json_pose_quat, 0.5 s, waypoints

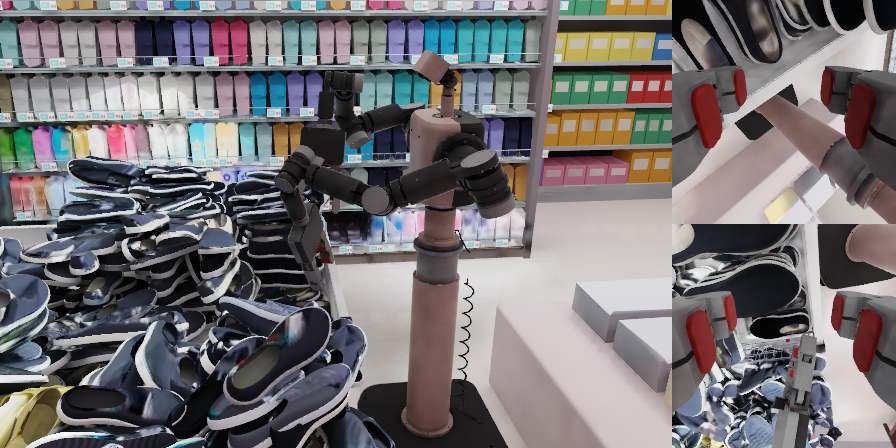R 396 -69 394, 11 22 -97, -97 24 -6, 106. L 392 116 244, -27 -46 -84, -36 -76 53, 85. Camera 525 1774 1015, -10 -93 -34, -99 10 0
{"right": {"position": [0.396, -0.069, 0.394], "rotation": [0.111, -0.616, 0.778, 0.053], "gripper": 0.106}, "left": {"position": [0.392, 0.116, 0.244], "rotation": [0.266, 0.935, -0.218, -0.082], "gripper": 0.085}}

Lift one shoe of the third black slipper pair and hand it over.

{"right": {"position": [0.365, -0.076, 0.418], "rotation": [0.089, -0.753, 0.652, 0.024]}, "left": {"gripper": 0.086}}
